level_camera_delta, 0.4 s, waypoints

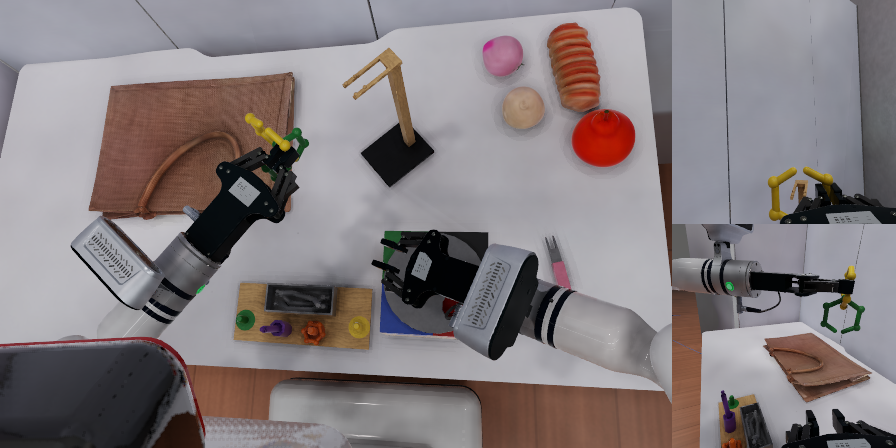R -77 632 130, -82 41 40, 41 -6 91, 21. L -175 512 223, 66 0 75, 75 -1 -66, 7. Camera 831, -21 94 26, 98 22 0

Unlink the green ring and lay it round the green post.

R419433552519531544499 L500500500500500500493
